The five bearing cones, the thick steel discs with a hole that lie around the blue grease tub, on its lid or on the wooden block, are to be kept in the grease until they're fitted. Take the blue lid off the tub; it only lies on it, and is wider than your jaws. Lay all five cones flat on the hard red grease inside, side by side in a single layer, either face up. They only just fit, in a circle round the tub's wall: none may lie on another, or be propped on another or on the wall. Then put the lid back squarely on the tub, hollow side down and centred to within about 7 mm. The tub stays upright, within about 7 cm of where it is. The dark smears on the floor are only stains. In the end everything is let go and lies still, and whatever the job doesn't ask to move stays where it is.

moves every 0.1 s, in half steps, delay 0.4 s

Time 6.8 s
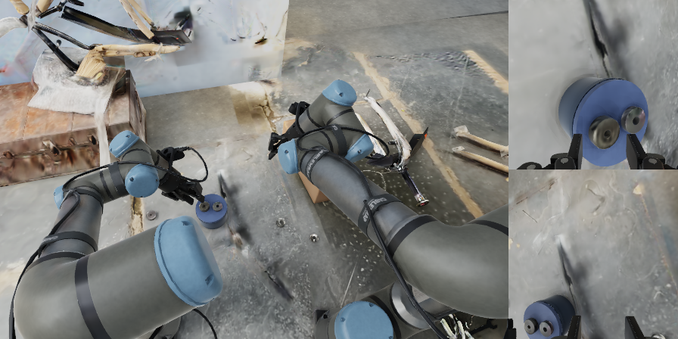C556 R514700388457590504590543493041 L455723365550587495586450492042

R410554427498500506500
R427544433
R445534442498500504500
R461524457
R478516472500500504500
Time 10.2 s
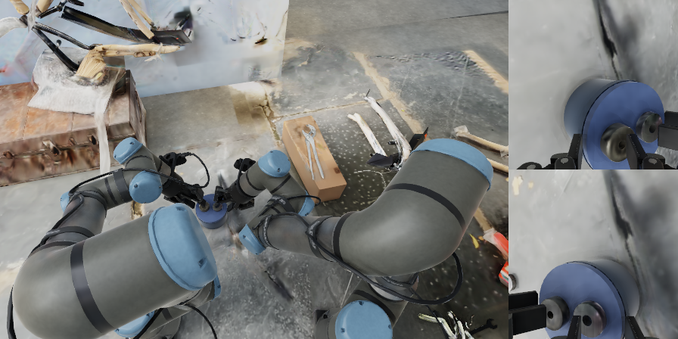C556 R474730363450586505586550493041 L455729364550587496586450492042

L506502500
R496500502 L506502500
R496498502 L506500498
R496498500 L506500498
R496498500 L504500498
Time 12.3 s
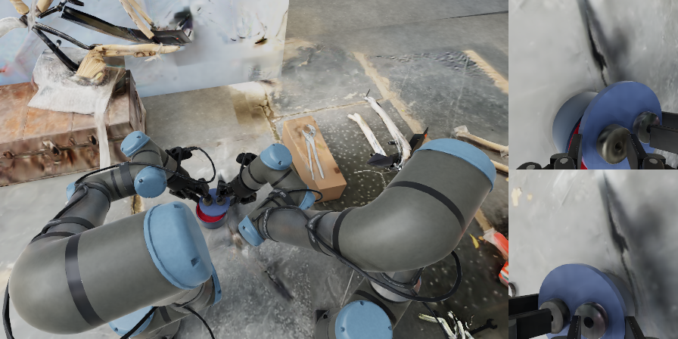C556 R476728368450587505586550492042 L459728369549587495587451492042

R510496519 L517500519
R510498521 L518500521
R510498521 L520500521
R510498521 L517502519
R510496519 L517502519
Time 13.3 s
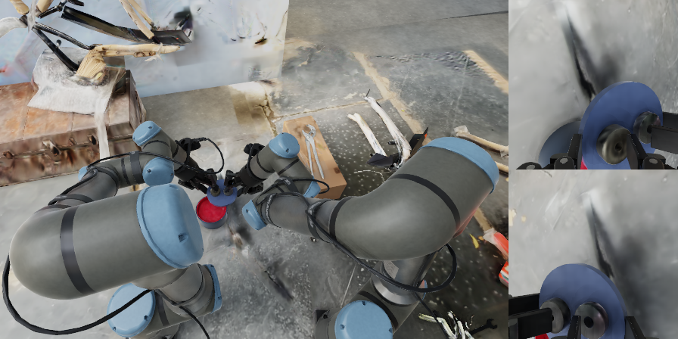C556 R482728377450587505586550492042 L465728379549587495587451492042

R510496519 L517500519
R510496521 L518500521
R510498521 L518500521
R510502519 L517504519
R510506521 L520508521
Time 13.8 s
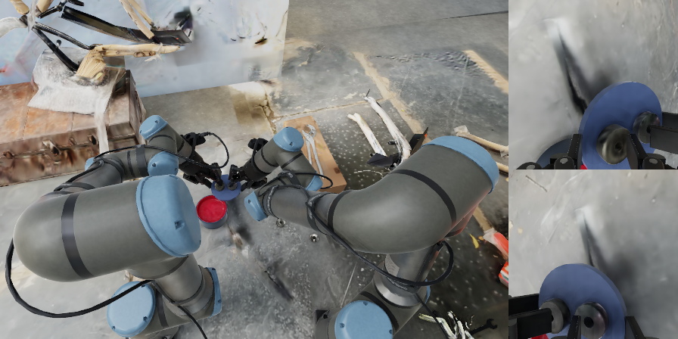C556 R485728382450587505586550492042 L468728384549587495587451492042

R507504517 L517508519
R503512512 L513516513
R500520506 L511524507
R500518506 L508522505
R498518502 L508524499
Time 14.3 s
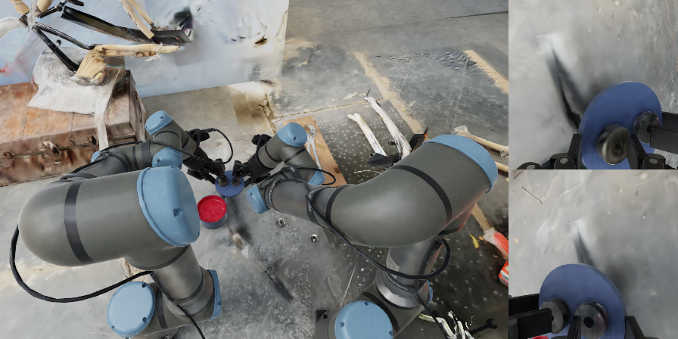C556 R488729387450587505586550492042 L471729389549587495587451492042

R498520500 L506524496
R496524500 L506528496
R496520500 L506524496
R496518498 L506522498
R496516498 L506522498
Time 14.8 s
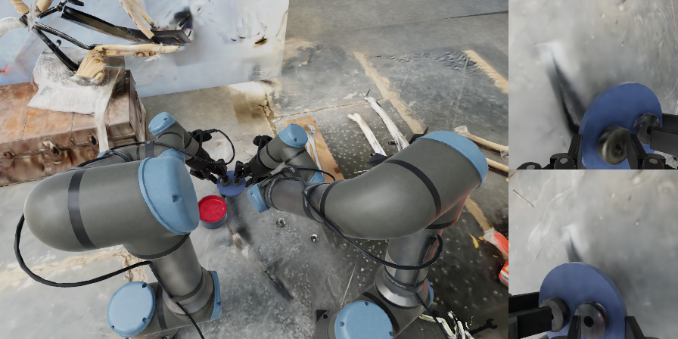C556 R489733389450587505586550492042 L472733391549587496587451492042

R496514498 L506520498
R496514498 L506518496
R496512498 L506516496
R496512498 L506514496
R496510498 L506514496
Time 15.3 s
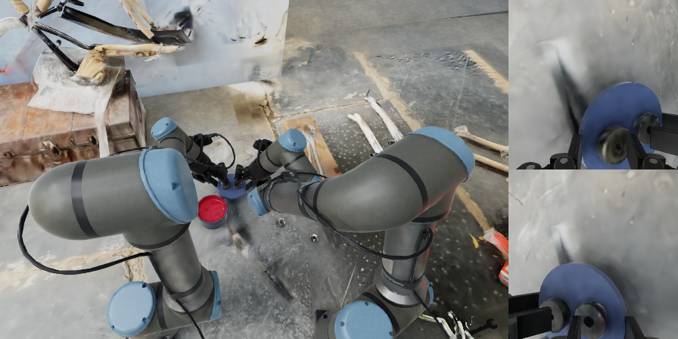C556 R489738389450587505586550492042 L472738391549587496587451492042

R496510498 L506512496
R496508498 L506512496
R496506498 L506510498
R496504498 L506510498
R496504498 L506508498
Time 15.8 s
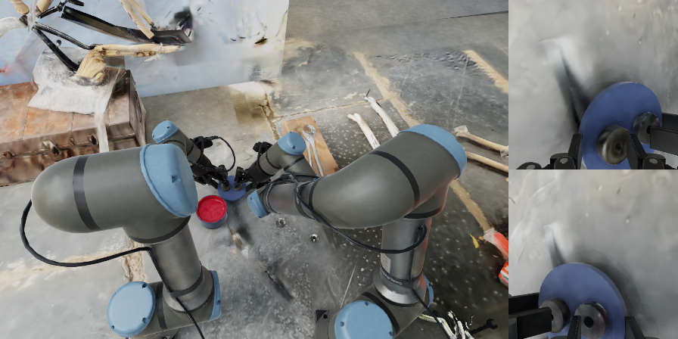C556 R489742389450587505586550492042 L472741390549587496587451492042

R496504500 L504508496
R496504498 L506508496
R496504498 L506508496
R496502500 L506508498
R496504500 L506506496
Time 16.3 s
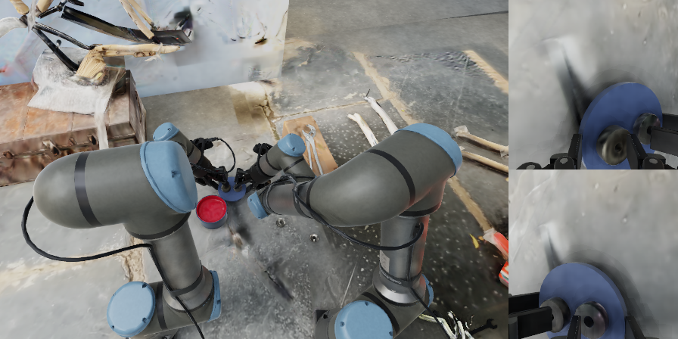C556 R489743389450587505586550492042 L472743391549587496587451492042

R496502500 L506506496
R496502500 L504506496
R496502500 L504508498
R496502500 L504508498
R496502498 L506508498
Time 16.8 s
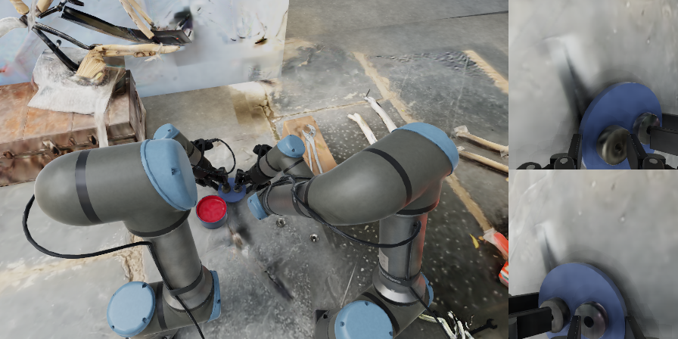C556 R489745389450587505586550492042 L472744390549587496587451492042

R496502498 L506508496
R496502498 L506506496
L506504496
R496498498 L506502498
R496498498 L506502498
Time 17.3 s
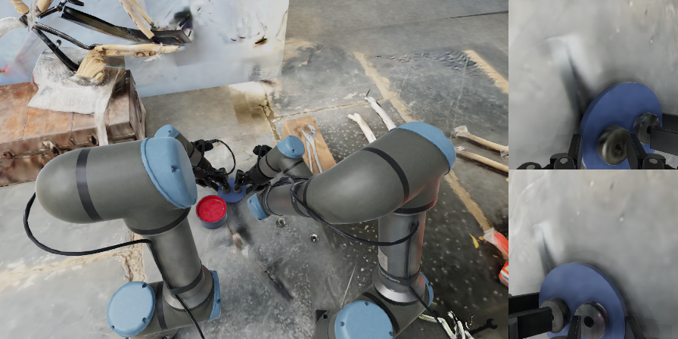C556 R489746389450587505586550492042 L472745391549587496587451492042

R496498500 L504500498
R496498500 L504500498
R496498500 L504500498
R496498498 L506500498
R496498498 L506500498
R502496498 L500500498
R506496498 L496498498
R516456497 L486460499
R524420498 L476422500
R528390500 L470392504
R528392500 L472394502
R518430501 L482434501
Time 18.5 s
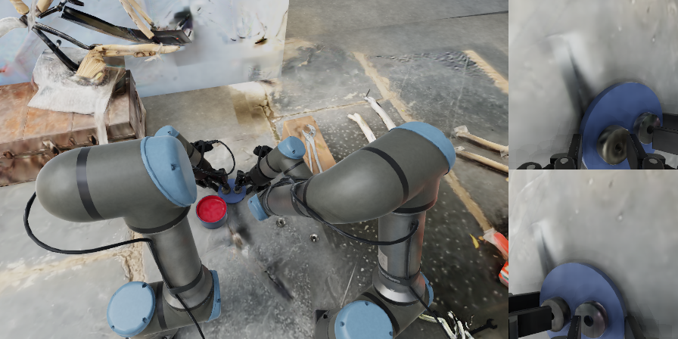C556 R490745388450587504586550493041 L472745390550587495586450492042

R508470499 L492474501
hold
hold
hold
hold
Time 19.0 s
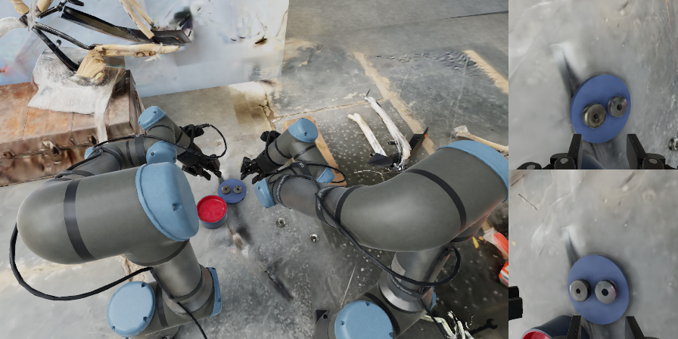C556 R495726388450586505586550493041 L467726391550587495586450492042

L490492495502500504500
L459468483505504512500
L419436462510510523500
L383408439513514535500
L365388416515516543500
L361384392512518547500
L372390377508518546500
L394404378503516542500
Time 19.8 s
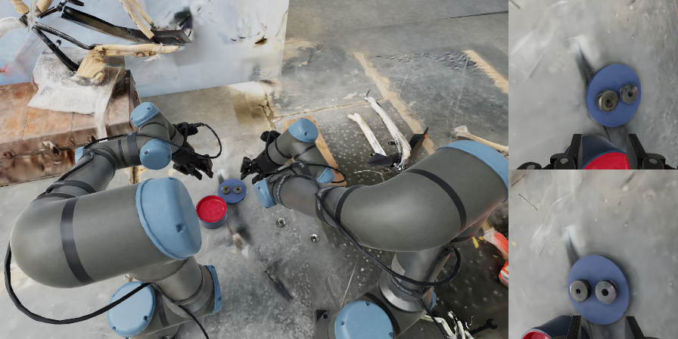C556 R495726388450586505586550493041 L457719386541591497590459487042

L422426394501510534500
L454454429498506522500
L479482465499502510500
L495496490
hold
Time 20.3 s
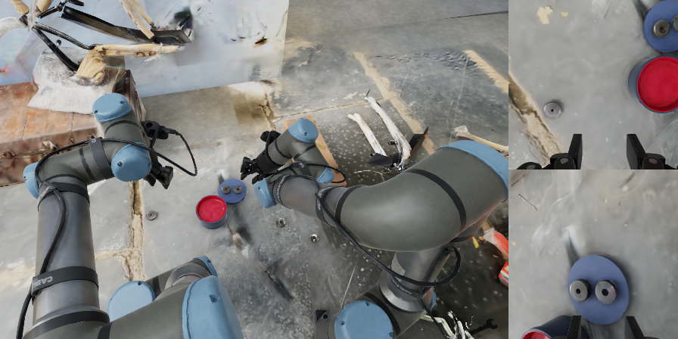C556 R495726388450586505586550493041 L429695362507600501596493472042

hold
hold
R513504489500498494500
R553512460505490484500
R606524418510478469500
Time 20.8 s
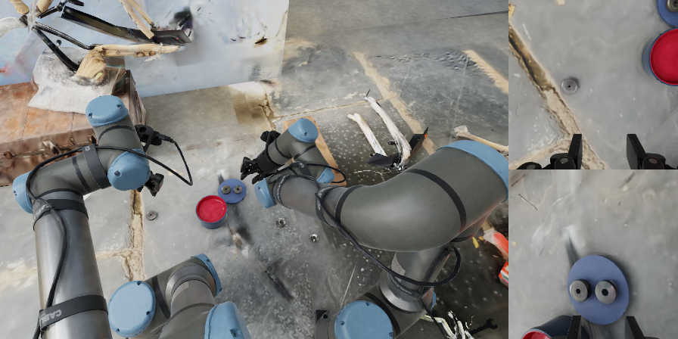C556 R495726388450586505586550493041 L424691355500600500596500471042

R657536380513466457500
R687544355510456449500
R703550346506452447500
R693548355502452452500
R661542379501460460500
R604528422500472474500
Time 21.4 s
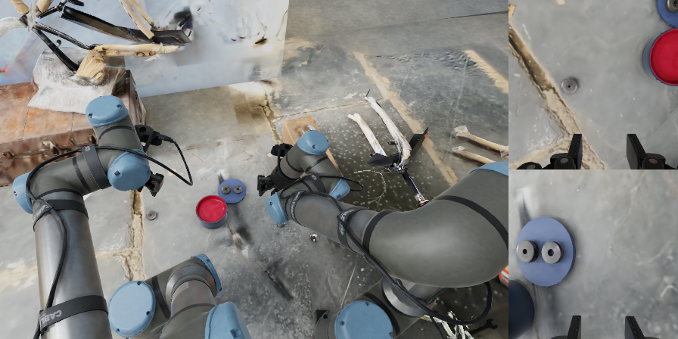C556 R516731372469595503595531509041 L424691355500600500596500471042

R545514464499486488500
R511504491
hold
hold
hold
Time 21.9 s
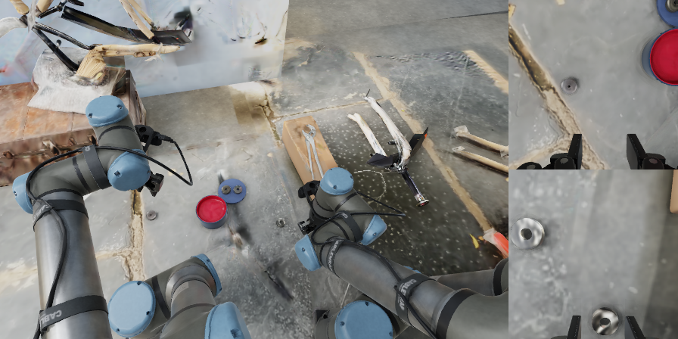C556 R552741345499600500592501538041 L424691355500600500596500471042

R500516502
R500546500
R502560498
R502540496
R500512500
hold
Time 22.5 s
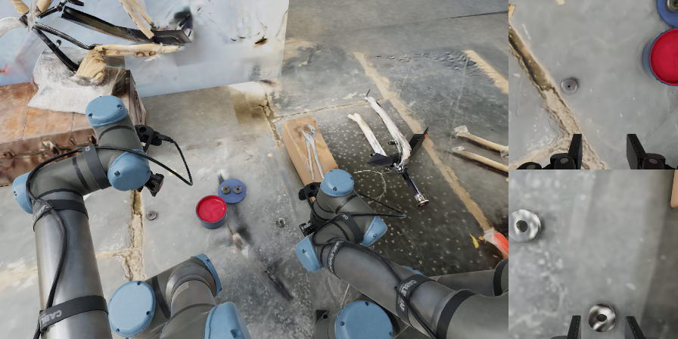C556 R552743344500600500592500539041 L424691355500600500596500471042

hold
hold
R500500500500500500476
R500500500500500500476
R500500500500500500477
R500500500500500500488
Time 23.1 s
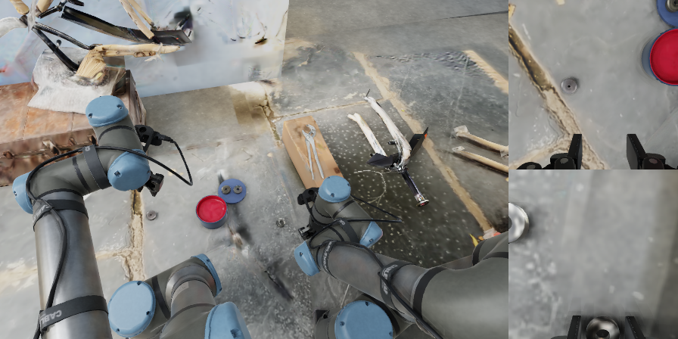C556 R552749344500600500592500539041 L424691355500600500596500471042

R500482500500500500488
R500464500500500500488
R470436506
R439424513
R447446512
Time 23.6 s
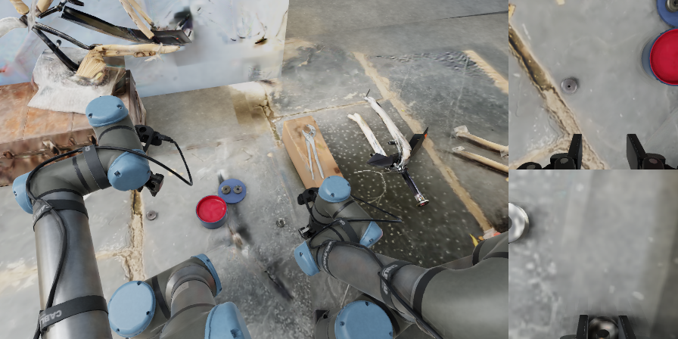C556 R552749344500600500592500539029 L424691355500600500596500471042

R476478506
hold
hold
hold
R483496509500494500490
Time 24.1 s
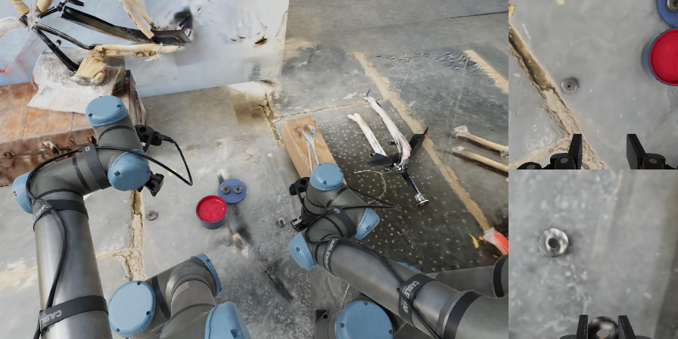C556 R545737346500600500592500539029 L424691355500600500596500471042

R436482533500476500490
R366468562500452500490
R303462577500430500490
R257466573500418500490
R237476552500414500490
R245488528500418500490
R288498504500432498490
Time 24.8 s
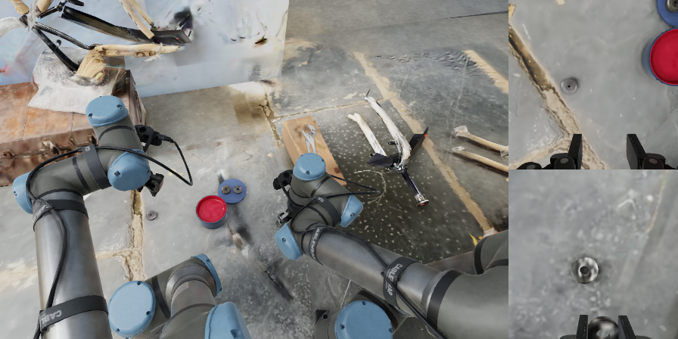C556 R529733353500600500583500556029 L424691355500600500596500471042

R359502495500456498490
R437502495500482500490
R486502499
hold
hold
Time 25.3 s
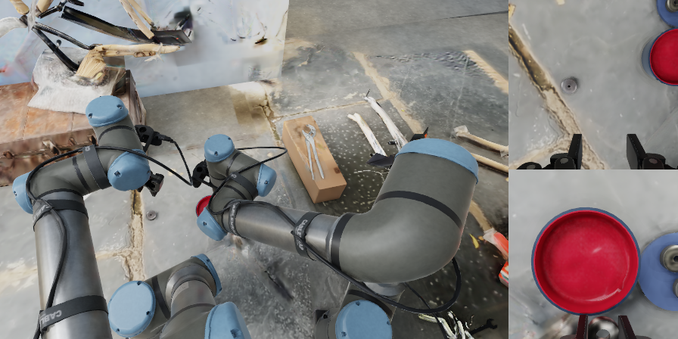C556 R475729362500600500535500593029 L424691355500600500596500471042

hold
R500516500
R500546500
R502558500
R502538500
R502512500
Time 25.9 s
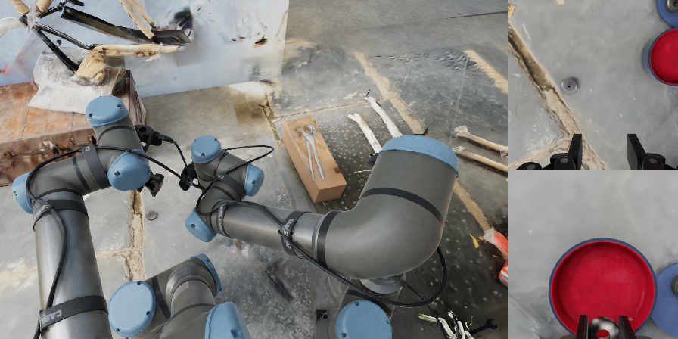C556 R470729361500600500531500595029 L424691355500600500596500471042

hold
hold
hold
R500502500500500498514
R500500500500500498513
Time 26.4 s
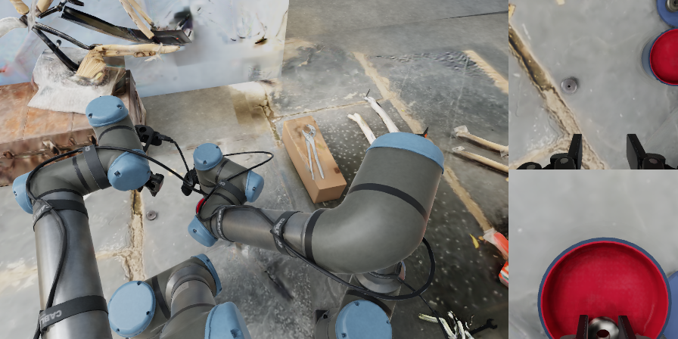C556 R471737361499600500531500595029 L424691355500600500596500471042

R500450500500500500513
R498400500502500500505
R498412500
R498464500
hold
hold
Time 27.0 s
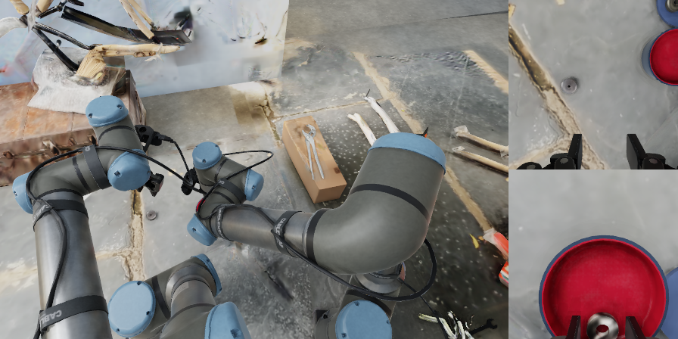C556 R471732361500600500531500595042 L424691355500600500596500471042

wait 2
R524506504500506500500
R589524509500522500500
R673546509500544500500
R730562494500560502500
R743566473500564502500
R712560460500556502500
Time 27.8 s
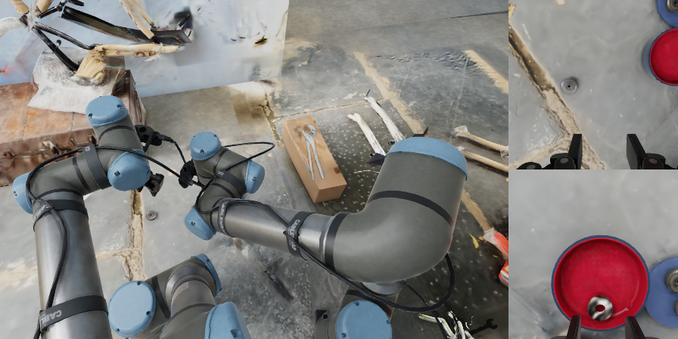C556 R473726362500600500533500594042 L424691355500600500596500471042

R644540463500540500500
R565518481500518500500
R516502495
hold
hold
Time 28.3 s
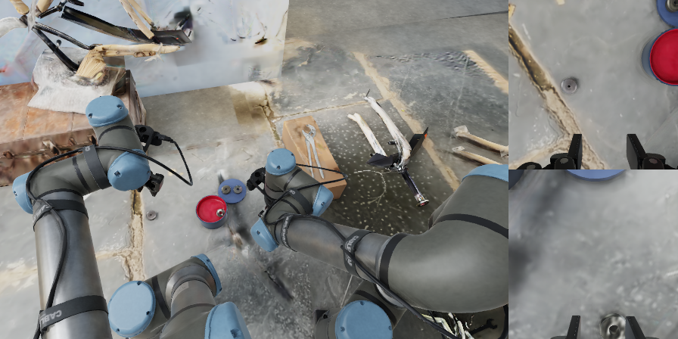C556 R521739358500600500570500572042 L424691355500600500596500471042

hold
R500516502
R502548502
R504560500
R504540498
R502512498
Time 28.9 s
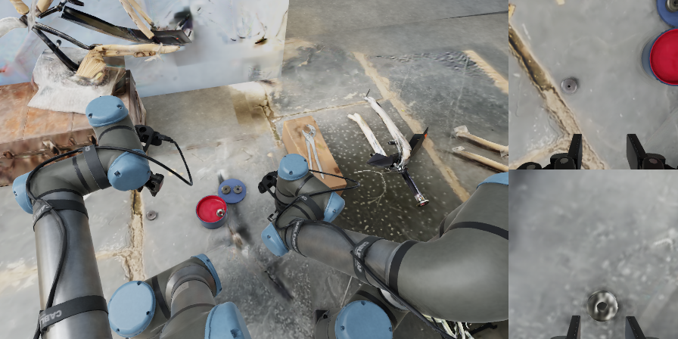C556 R526741356500600500573500568042 L424691355500600500596500471042

hold
hold
hold
hold
R500500500500500500475
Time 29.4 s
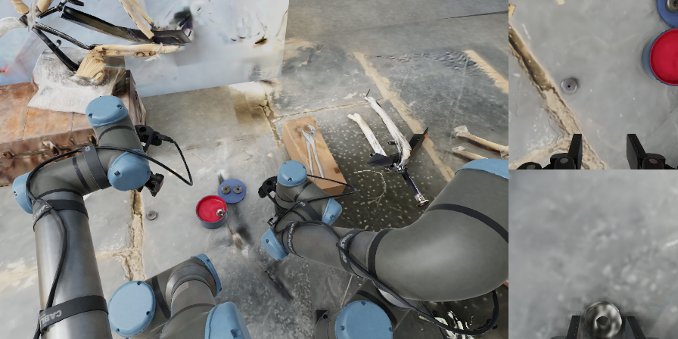C556 R526748356500600500573500568042 L424691355500600500596500471042

R500500500500500500475
R500500500500500500476
R500500500500500500485
R500482500500500500485
R500464500500500500485
R476444506
R453440510
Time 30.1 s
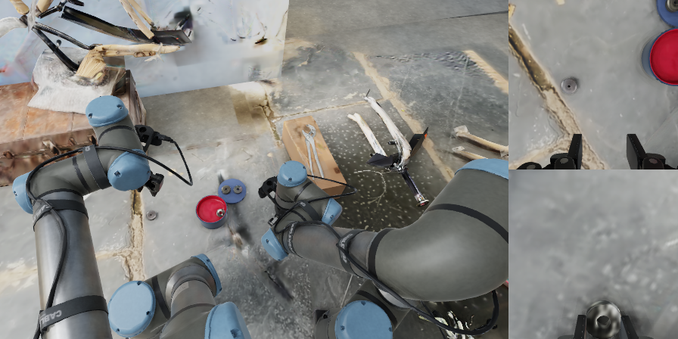C556 R526748356500600500573500568032 L424691355500600500596500471042

R437436513
R437436511
R460458507
R482482503
hold
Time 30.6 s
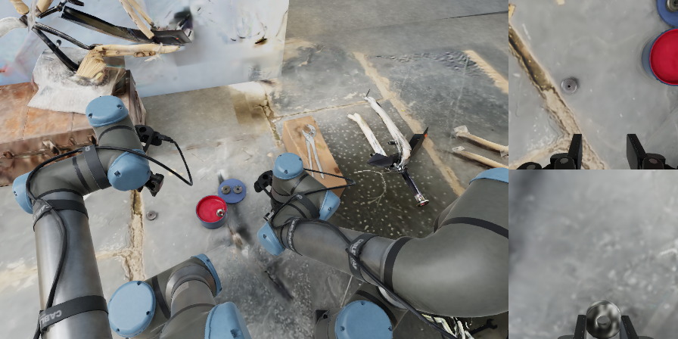C556 R521739357500600500573500568032 L424691355500600500596500471042

hold
R477496508500502500490
R418486528500506500490
R339478548500512500490
R282478555500516500490
R262488540498516500490
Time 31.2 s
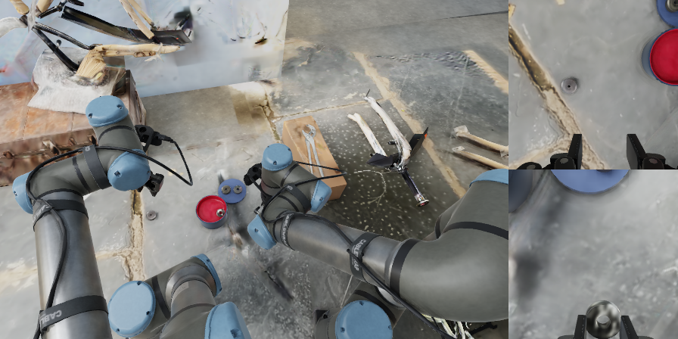C556 R515732358500600500573500568032 L424691355500600500596500471042

R285496523498514500490
R350502508500510500490
R432502501
R484502499
hold
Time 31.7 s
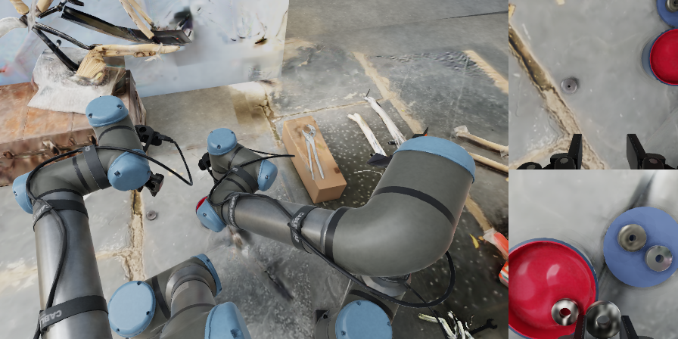C556 R475729368500600500580500561032 L424691355500600500596500471042

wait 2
R500516500
R500544500
R500556500
R502538500
R500512500
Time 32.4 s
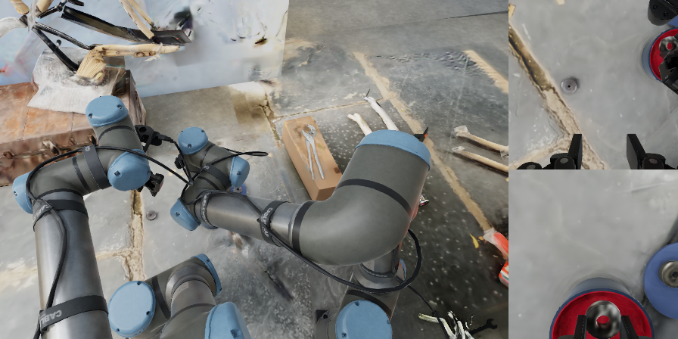C556 R461729368500600500581500558032 L424691355500600500596500471042

hold
hold
hold
R500500500500500500514
R500500500500500500510
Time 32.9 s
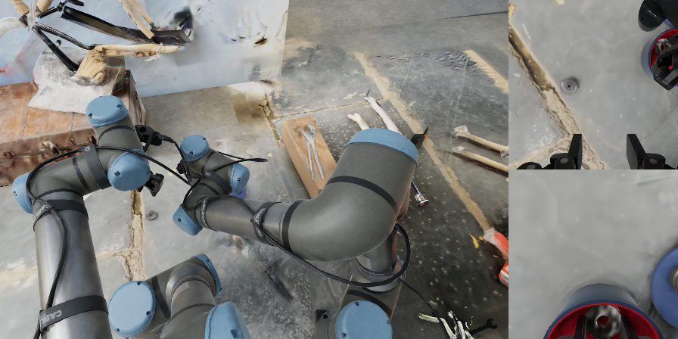C556 R461736368500600500581500558032 L424691355500600500596500471042

R500450500500500500510
R500402500
R500412500
R500462500
hold
hold
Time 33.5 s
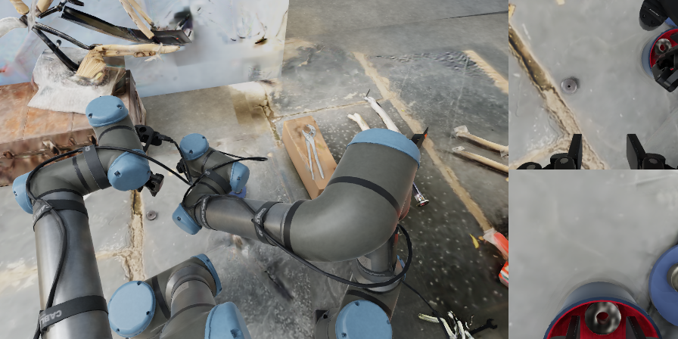C556 R461732368500600500581500558043 L424691355500600500596500471042

R502500502500502500500
R507504508500512500500
R513508515500524500500
R522514522500538500500
R528518528500546500500
R535522533500556500500
R539524537500564500500
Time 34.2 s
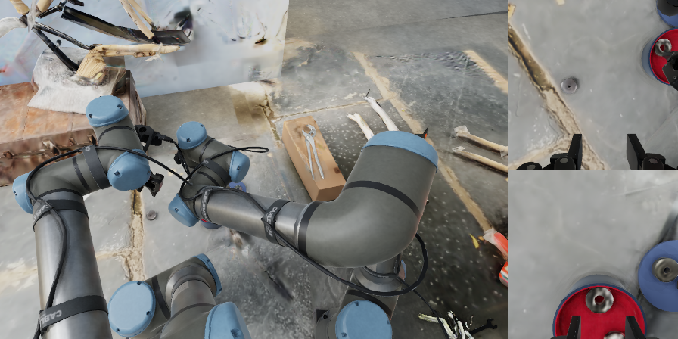C556 R462724369500600500584500554042 L424691355500600500596500471042

R543526539500570500500
R545526539500572500500
R547528538500574500500
R549528538500574500500
R549528536500572500500
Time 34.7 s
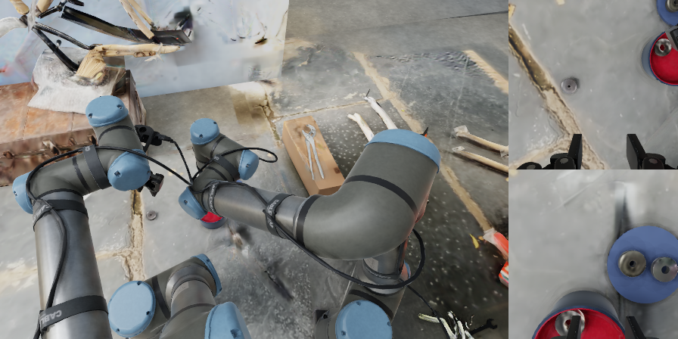C556 R469728376500600501599500516042 L424691355500600500596500471042

R547524535498566500500
R542522531498562500500
R538520525498554502500
R530516520500546502500
R525514514500534500500
